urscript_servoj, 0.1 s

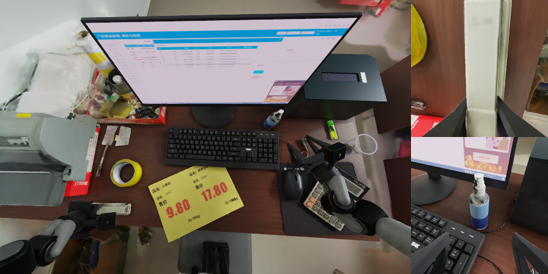R joints -41 73 -86 -103 56 -36 11, 416 -234 127, 86 40 -31, 41 -91 -1, 66. L joints -53 101 -99 -110 -12 2 -19, 174 426 54, 16 0 -99, -99 -1 -16, 26. Camera 280 48 650, 27 4 -96, 4 -100 -3
servoj([-0.7104, 1.2730, -1.5064, -1.7949, 0.9791, -0.6291, 0.1841]) # right
rq_move(69) # right
servoj([-0.9192, 1.7641, -1.7286, -1.9144, -0.2063, 0.0386, -0.3280]) # left
rq_move(181) # left

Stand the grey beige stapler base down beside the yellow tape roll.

servoj([-0.6601, 1.1195, -1.4283, -1.6701, 0.9838, -0.5831, 0.1858]) # right
rq_move(71) # right
servoj([-0.8851, 1.7156, -1.7276, -1.8780, -0.1948, 0.0566, -0.2916]) # left
rq_move(255) # left
